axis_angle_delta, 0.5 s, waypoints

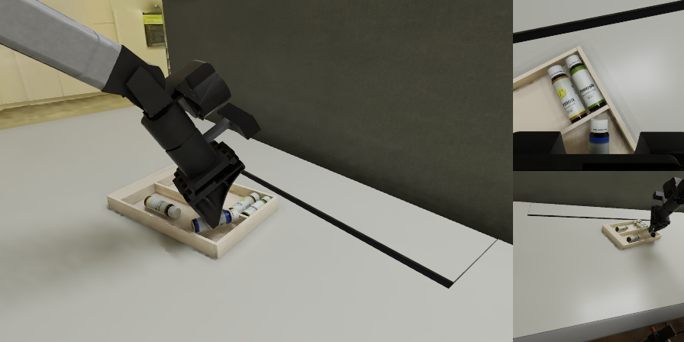R 551 -67 38, 49 -12 -87, -23 -97 0, 21. Camera 308 -485 349, 57 70 -43, 77 -64 -1

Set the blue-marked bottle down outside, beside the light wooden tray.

position: -0.1 -3.9 8.1; rotation: -0.01 -0.43 -0.90 6.3; gripper: 0.9
